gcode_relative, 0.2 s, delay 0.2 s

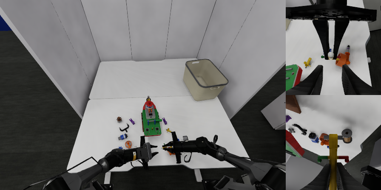R 203 -50 153, 20 74 -64, -92 -8 -39, 9. L 180 12 186, 27 -84 -48, -92 -8 -38, 26. Camera -45 70 929, 65 0 -76, -3 -100 -3

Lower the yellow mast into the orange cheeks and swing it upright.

T1 G91 G1 X0.3 Y-0.2 Z0.3 A0.0 B0.0 C0.0 S0.0
T2 G91 G1 X2.8 Y-11.1 Z-2.6 A0.0 B-0.2 C0.4 S27.1
